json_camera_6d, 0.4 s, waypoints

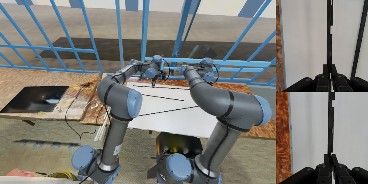R 515 -32 1026, 0 64 77, -8 77 -64, 7. L 146 -56 1046, -1 64 77, -8 76 -64, 7. Camera 899, 3 -64 -77
{"right": {"position": [0.515, -0.032, 1.026], "rotation": [0.997, 0.064, -0.051, -0.082, 0.768, -0.635], "gripper": 0.007}, "left": {"position": [0.146, -0.056, 1.046], "rotation": [0.996, 0.069, -0.050, -0.084, 0.763, -0.641], "gripper": 0.007}}

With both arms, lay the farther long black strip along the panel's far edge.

{"right": {"position": [0.499, -0.044, 1.051], "rotation": [0.994, 0.088, -0.068, -0.111, 0.763, -0.636], "gripper": 0.000}, "left": {"position": [0.131, -0.077, 1.077], "rotation": [0.994, 0.086, -0.066, -0.109, 0.763, -0.637], "gripper": 0.000}}
